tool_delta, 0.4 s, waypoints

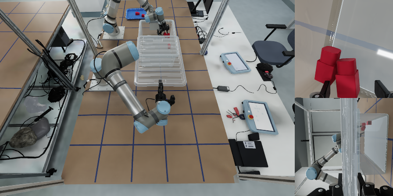R 85 776 563, 1 0 100, 0 100 0, 23. L 192 975 1423, 27 94 19, -91 32 -25, 72. Camera 1007, -1 87 48, 100 1 0

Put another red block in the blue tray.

R500500500500500500477 L500499499500500500437
